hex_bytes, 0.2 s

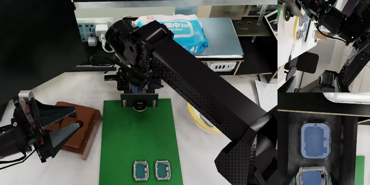R 0 521 408, -1 93 36, 100 -1 5, 37. L -135 420 242, 90 9 43, 0 -98 21, 48. Camera 604, 0 80 60, 100 0 0

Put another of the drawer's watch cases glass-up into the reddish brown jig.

8B78156DB81B8B3822B5678D8078F5800800800734
